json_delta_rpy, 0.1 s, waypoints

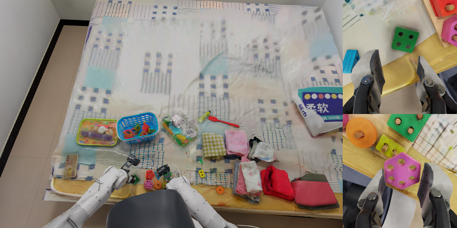R 317 -60 87, 25 12 -96, 43 -90 0, 46. L 378 171 85, 23 -18 -96, -60 -80 0, 46. Camera 55 -38 1428, 47 -3 -88, -6 -100 0

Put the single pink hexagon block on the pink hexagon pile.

{"right": {"position": {"x": 14.4, "y": 85.8, "z": 2.1}, "rotation": {"roll": 0.2, "pitch": 0.1, "yaw": 2.7}, "grip": 0.31}, "left": {"position": {"x": 30.7, "y": 82.0, "z": -4.2}, "rotation": {"roll": 0.5, "pitch": -0.1, "yaw": 0.5}}}
